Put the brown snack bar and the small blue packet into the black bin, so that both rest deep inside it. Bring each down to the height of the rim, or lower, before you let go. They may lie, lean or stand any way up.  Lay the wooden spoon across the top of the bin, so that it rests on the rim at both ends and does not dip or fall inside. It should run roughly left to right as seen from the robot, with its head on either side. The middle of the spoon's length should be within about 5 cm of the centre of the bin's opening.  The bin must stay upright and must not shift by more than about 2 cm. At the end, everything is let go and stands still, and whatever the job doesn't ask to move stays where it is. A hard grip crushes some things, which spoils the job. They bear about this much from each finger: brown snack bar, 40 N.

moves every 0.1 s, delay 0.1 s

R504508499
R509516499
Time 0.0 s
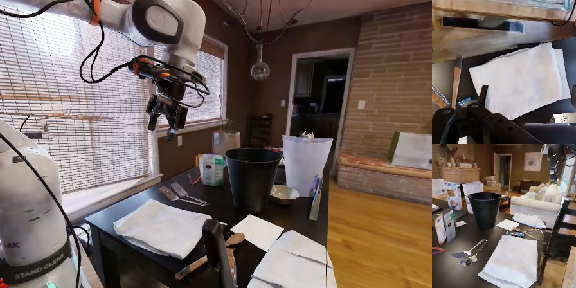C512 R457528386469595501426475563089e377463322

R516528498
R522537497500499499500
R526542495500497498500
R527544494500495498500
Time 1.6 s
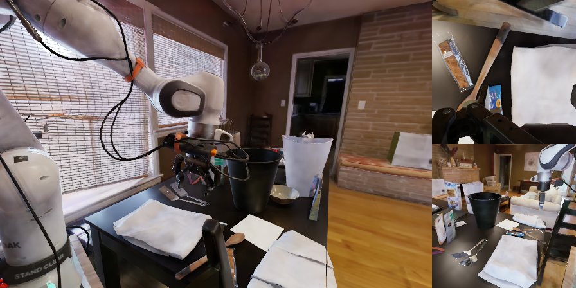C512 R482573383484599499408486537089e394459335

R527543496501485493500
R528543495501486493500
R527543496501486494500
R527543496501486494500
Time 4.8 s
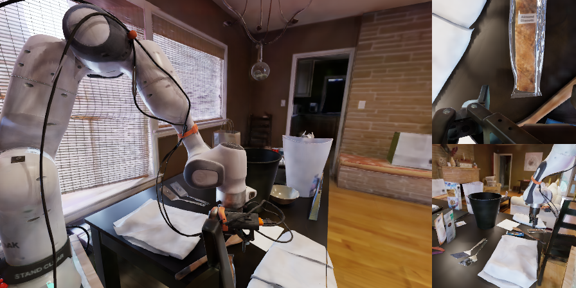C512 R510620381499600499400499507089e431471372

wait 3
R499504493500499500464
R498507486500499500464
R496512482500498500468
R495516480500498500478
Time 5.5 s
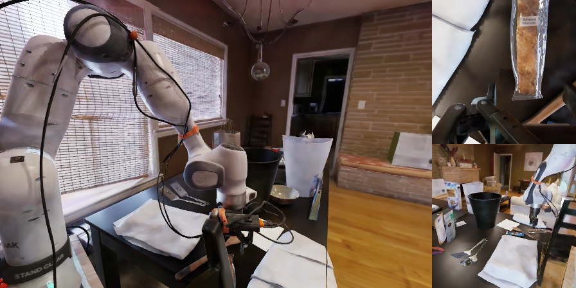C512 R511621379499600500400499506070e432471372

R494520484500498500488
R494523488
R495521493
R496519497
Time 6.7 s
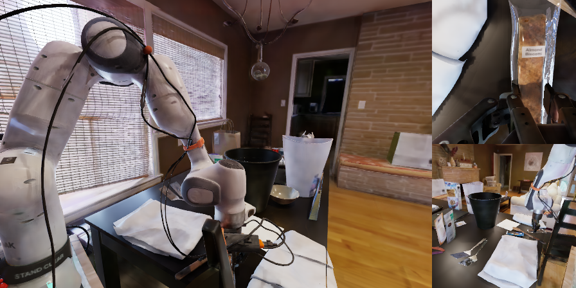C512 R509631374499600500400499504028e438476373

R500500500500500500472
R500500500500500500472
hold
R500494500
R500488500
R500477500
R499466500
R496456500
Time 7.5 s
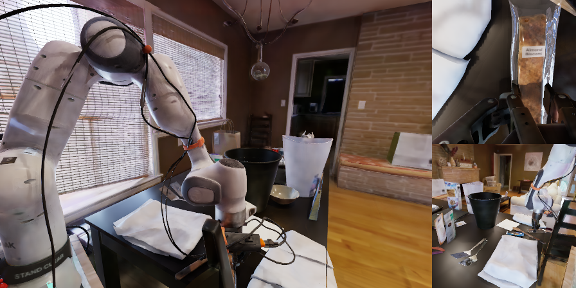C512 R511629373500600499400500504028e437475373

R492449502
R488459503
R485472502501502503490
R483485501500502503490
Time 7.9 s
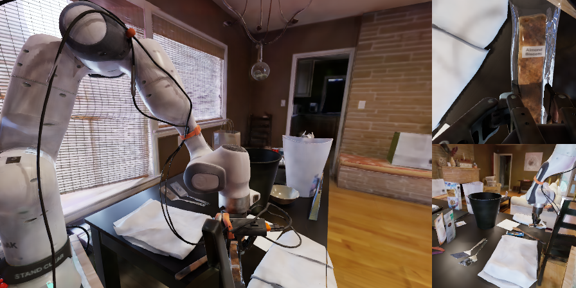C512 R513619374502600500400502503028e432470369

R483493500499502503490
R485496500499501503490
R486495500499501503490
R489494500
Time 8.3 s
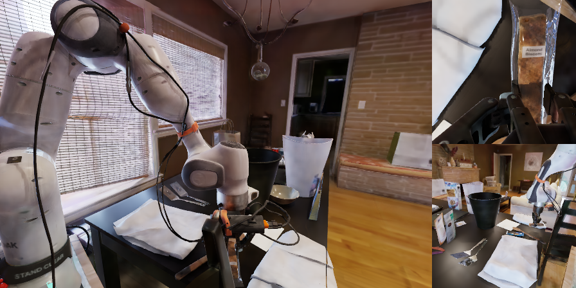C512 R511617374501600500400501503028e430469368

R493494500
R497495500
R499497500
hold
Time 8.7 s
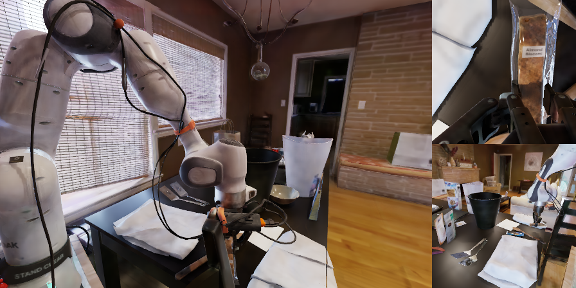C512 R509616374499600500400499504028e428468367

hold
R501502500
R501502500
R501502500
R501502500
R501502500
R501502500
R501502500
R502493501
R502484501
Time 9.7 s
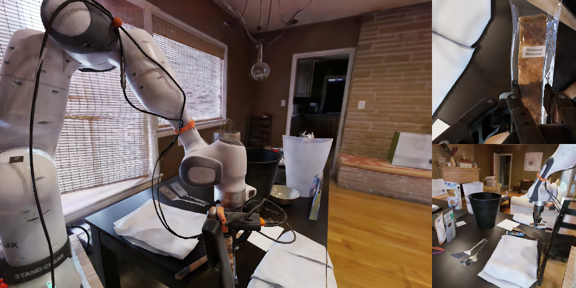C512 R509615374499600500400499504028e427467366

R503470505
R505457510
R506449516
R506447519503502499490
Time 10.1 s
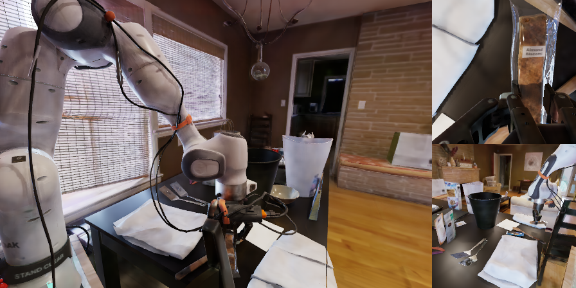C512 R510609375499600498400499503028e424465364

R506448522503503499490
R506451523502503499490
R507454525502503500490
R508455526502503500490
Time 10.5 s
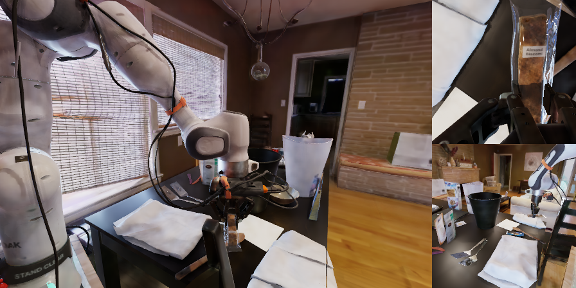C512 R512595381500600499400500505028e418462358

R510457528502504499490
R511458529502504499490
R511460531502505499490
R511460532501505499490
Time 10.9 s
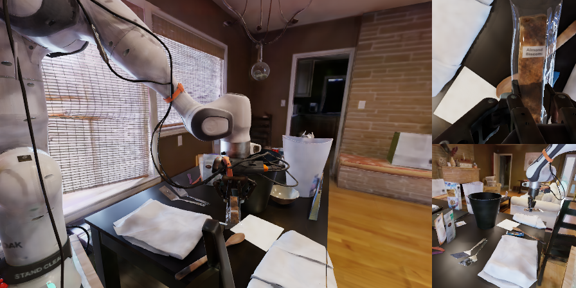C512 R514585388500600501400500509028e414461356

R512462533501505499490
R513462534501505499490
R513464535502505498490
R513465536502505499490
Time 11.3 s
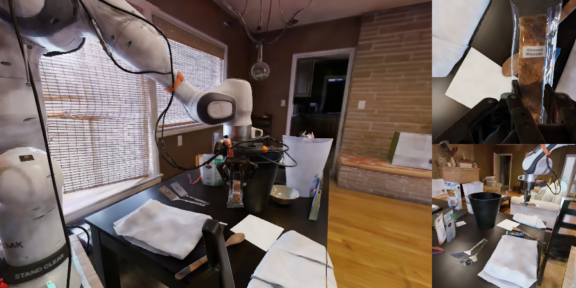C512 R517573399502600503401502515028e413460356

R513466537502505499490
R514467539502505499490
R516470541502505499490
R517472543502505500490
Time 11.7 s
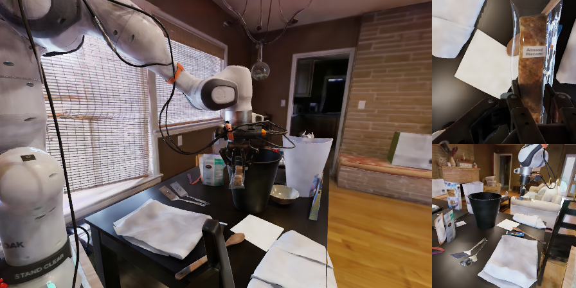C512 R520563408505600504402504519028e413460357

R518475544502505500490
R519477546502506500490
R519479547502506500490
R519480549502505500490
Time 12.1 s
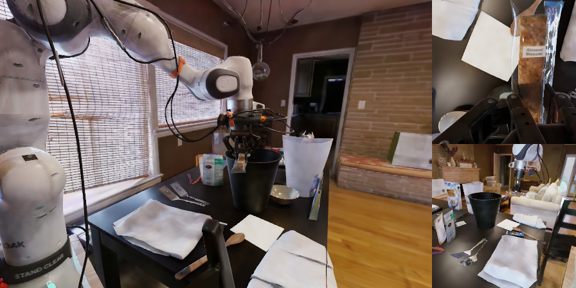C512 R523555418507600505403505524028e414461361

R519481550502505500490
R520482550503505500490
R520484551503505501490
R520486551503505501490
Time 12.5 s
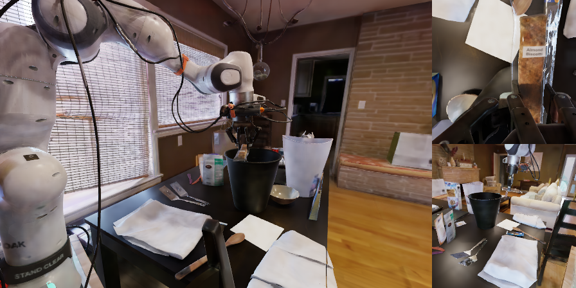C512 R527548432509599507405506530028e418464368

R521488553502505501490
R521491554502504500490
R522495556502503500490
R522499556502502501490
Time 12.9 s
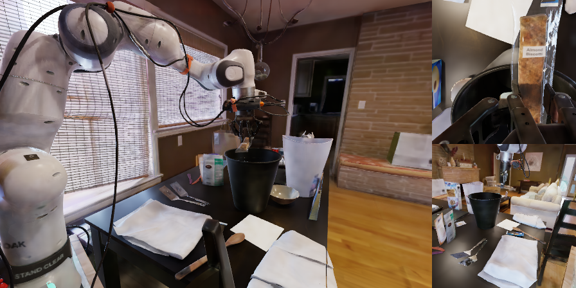C512 R531544444510599508406507535028e422468376

R522504556
R522509555501502501490
R522516553
R522522551
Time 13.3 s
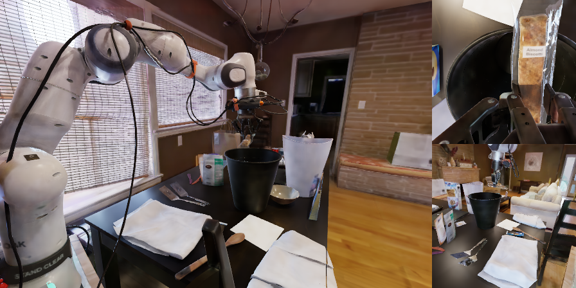C512 R535544458511599507407507537028e428475385

R521530546
R520536542502500502490
R518541535503499502490
R515544530503499502490
